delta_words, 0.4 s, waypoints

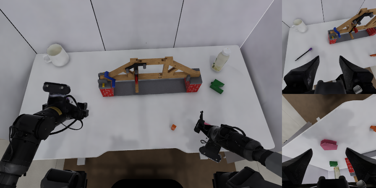R 285 762 191, 16 94 31, -88 -1 48, 99. L -241 585 249, 11 79 60, 99 -1 -17, 59. Camera 834, -2 90 44, 100 2 0

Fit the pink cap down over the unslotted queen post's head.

R right 5 down 10 away 3 tipright 1 open 1 L right 0 open 1
